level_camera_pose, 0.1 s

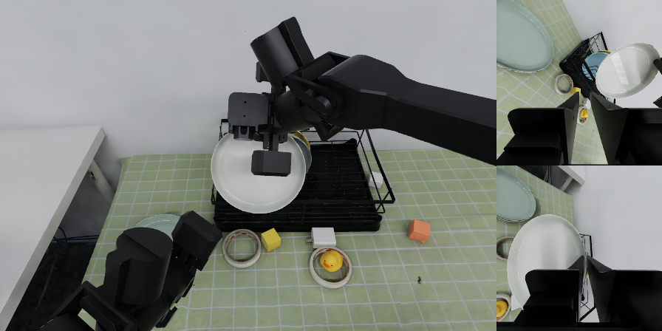R 1 356 420, -38 68 62, 8 -65 76, 3. L -104 462 227, 27 59 76, 52 -76 40, 16. Camera 663, -3 74 67, 100 4 0
R500589355462568562508435576003 L474616307527559576552424540016

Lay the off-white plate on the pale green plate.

R499591350460576551522454586000 L478613306531553579546419537017
